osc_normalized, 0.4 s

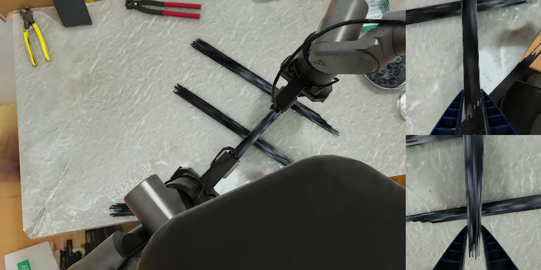R 330 -333 48, 0 0 -100, 91 41 0, 22. L 203 -38 47, 15 -34 -93, -92 -40 0, 26. Camera 144 -4 877, 20 -9 -97, -40 -92 0

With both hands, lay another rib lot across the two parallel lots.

[0.166, -0.165, -0.062, -0.009, 0.008, 0.120, 1.00, 0.024, -0.235, -0.055, 0.005, 0.002, 0.128, 1.00]
